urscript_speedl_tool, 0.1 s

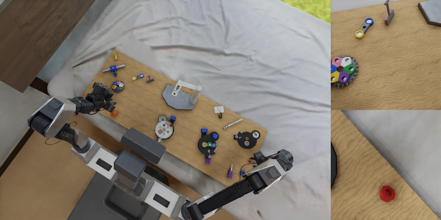R 512 1144 -42, -12 99 3, 32 7 -94, 40. L -286 1033 288, 30 91 30, 73 -1 -68, 26. Camera 1229, 0 97 23, 100 0 0

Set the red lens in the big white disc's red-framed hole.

speedl(in_tool([-0.005, -0.015, -0.002, 0.07, -0.23, 1.81]), a=5) # right
rq_move(148) # right
speedl(in_tool([0.000, 0.000, 0.000, 0.00, 0.00, 0.00]), a=5) # left
rq_move(187) # left
